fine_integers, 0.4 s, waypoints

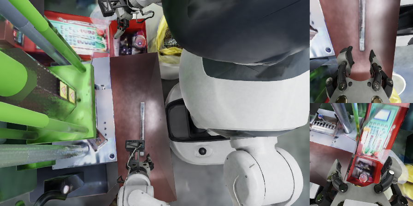R 357 -344 143, 77 22 -60, 28 -96 1, 121. L 276 195 44, -4 -46 -89, -100 9 -1, 46. Camera 217 159 937, -2 -20 -98, -100 10 0
35673,-34376,14311,-26789,-3850,-13434,12060,27631,19545,4371,18553,-20336,4646,4563

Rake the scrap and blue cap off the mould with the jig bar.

35673,-34376,14311,-26789,-3850,-13434,12060,27340,17847,1604,18489,-20287,4495,2992
